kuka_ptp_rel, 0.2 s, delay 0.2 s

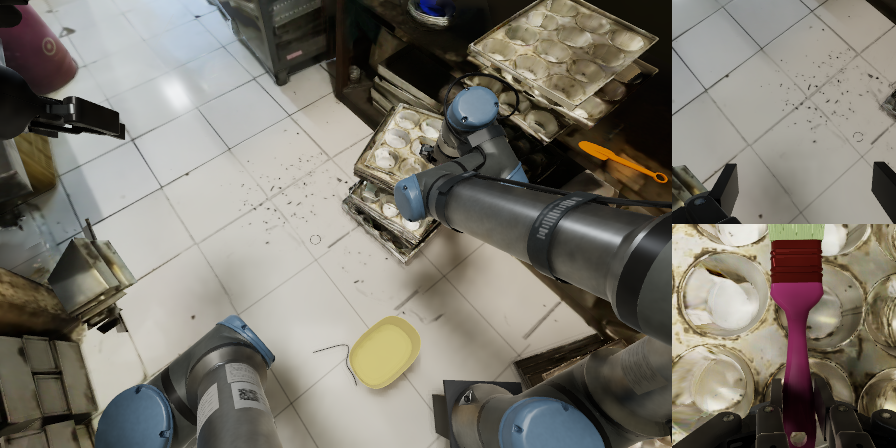R joints -66 -105 -119 -32 75 41, 584 -255 335, 32 -14 -94, -34 -94 3, 24. L joints -46 -52 -110 -84 71 40, 372 355 682, 49 2 -87, 0 -100 -2, 87. Camera 76 1 1007, 44 2 -90, 3 -100 -1

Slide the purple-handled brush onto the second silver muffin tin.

R: PTP_REL {A1 0.20, A2 -0.73, A3 0.83, A4 -0.17, A5 -0.61, A6 1.19}
R: GRIP(0.0)
